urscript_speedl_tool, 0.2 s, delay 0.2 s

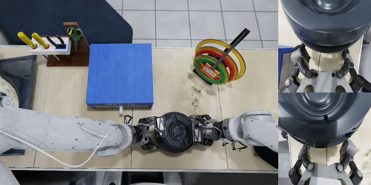R 218 708 38, -60 80 1, 1 0 100, 104. L 72 706 28, 70 70 10, 14 1 -99, 107. Camera 753, 0 96 28, 100 0 0

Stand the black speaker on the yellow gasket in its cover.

speedl(in_tool([-0.018, 0.002, -0.012, 0.00, 0.00, 0.00]), a=5) # right
rq_move(11) # right
speedl(in_tool([-0.018, -0.002, -0.011, -0.01, -0.01, 0.00]), a=5) # left
rq_move(35) # left
